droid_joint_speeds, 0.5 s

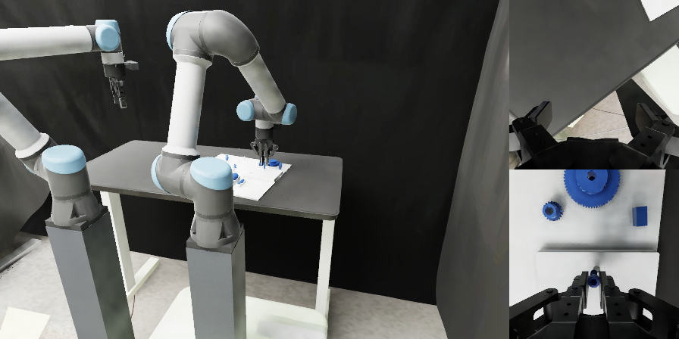R joints -199 -73 118 -135 -90 -8, 520 -288 63, 0 0 -100, -19 -98 0, 11. L joints -204 -118 115 -88 -89 18, 330 253 326, 2 1 -100, -67 -74 -3, 85. Camera -807 -576 585, 90 22 -38, 24 -97 -1

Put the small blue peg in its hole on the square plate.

[0.08, -0.06, 0.06, 0.00, 0.00, 0.08, 1.00, 0.00, 0.00, 0.00, 0.00, 0.00, 0.00, 0.00]
